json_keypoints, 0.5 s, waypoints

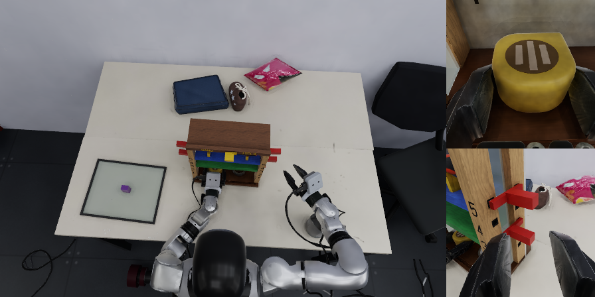R 320 -215 207, 84 53 -14, 53 -85 1, 34. L 389 32 27, 98 -5 -19, -6 -100 -1, 56. Camera -18 10 1096, 42 -1 -91, 3 -100 2
{"right": {"points": [219.6, -277.7, 223.2, 305.8, -191.6, 206.5, 334.7, -237.5, 206.9]}, "left": {"points": [271.6, 38.6, 49.8, 387.0, -5.9, 26.3, 391.3, 70.3, 26.9]}}

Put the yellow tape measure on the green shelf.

{"right": {"points": [219.6, -278.0, 222.9, 305.6, -191.6, 206.2, 334.8, -238.0, 206.6]}, "left": {"points": [273.0, 38.7, 51.0, 389.0, -0.9, 27.5, 392.3, 67.1, 27.8]}}
